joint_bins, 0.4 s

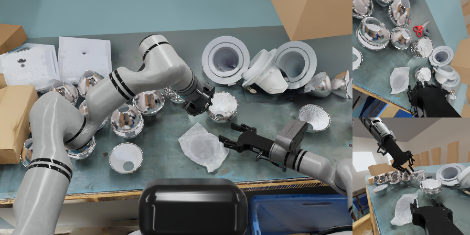R joints 5 93 -101 -79 -61 -47 100, 409 -149 39, 58 75 -32, 74 -65 -18, 58. L joints -89 -99 104 65 118 88 -290, 434 -75 145, 30 -34 -89, 66 -60 45, 14. Camera -82 12 879, 55 -1 -84, -2 -100 0

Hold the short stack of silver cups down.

136 135 138 152 129 121 97 246 128 125 129 123 130 124 130 57
